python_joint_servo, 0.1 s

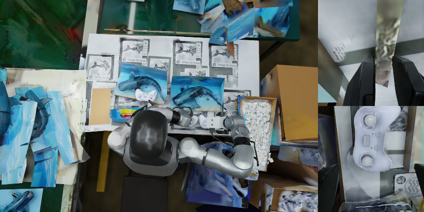R joints -89 -124 108 -20 16 -14 52, 149 -293 128, 9 18 -98, 99 4 9, 67. L joints -102 -27 -108 43 -71 74 -26, 164 -81 13, 2 20 -98, -98 22 2, 16. Camera 15 -24 1111, 19 2 -98, 11 -99 0
right.servo_j([-1.556, -2.157, 1.884, -0.343, 0.286, -0.251, 0.906])
right.gripper.move(0.067)
left.servo_j([-1.788, -0.469, -1.884, 0.751, -1.236, 1.291, -0.457])
left.gripper.move(0.016)

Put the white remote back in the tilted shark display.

right.gripper.move(0.068)
left.servo_j([-1.881, -0.580, -2.005, 0.891, -1.179, 1.337, -0.716])
left.gripper.move(0.009)
